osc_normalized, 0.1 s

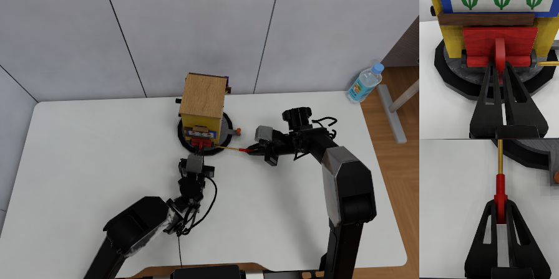R 414 -156 50, 16 76 -63, 98 -20 0, 13. L 425 6 51, 98 -19 -11, -19 -98 0, 8. Camera 72 -12 879, 42 -1 -91, -5 -100 -1

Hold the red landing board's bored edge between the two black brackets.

[0.000, 0.000, 0.000, 0.000, 0.000, 0.000, 1.00, 0.000, 0.000, 0.000, 0.000, 0.000, 0.000, 1.00]
